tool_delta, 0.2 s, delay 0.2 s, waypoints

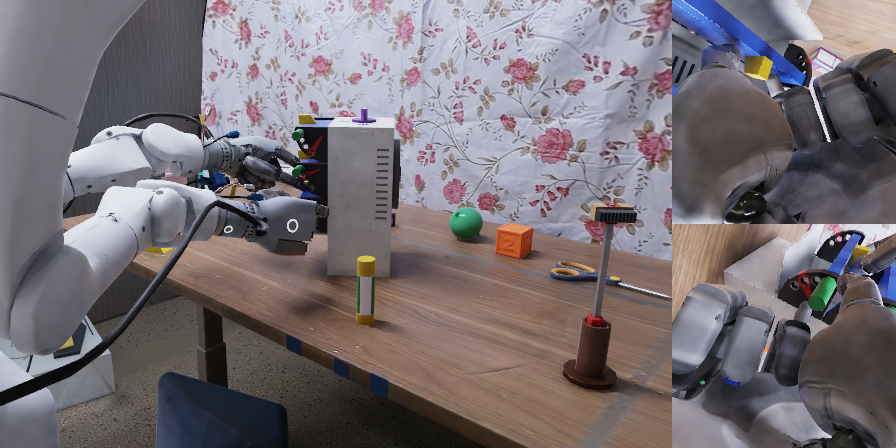R -64 259 979, -3 24 97, -88 -47 9, 33, tips -59 -147 230, -57 -189 230, -25 -142 131, -7 -151 124, 12 -154 121. L -57 244 1083, 76 65 -7, 8 0 100, 34, tips -55 143 227, -55 188 228, -20 145 129, -1 149 124, 18 154 119. Camera 394, 0 28 96, 100 0 0

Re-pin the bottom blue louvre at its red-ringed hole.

R501500501498500500467t506489496i504512496m500500500r500500500 L500501501500500500466t506513495i505485496
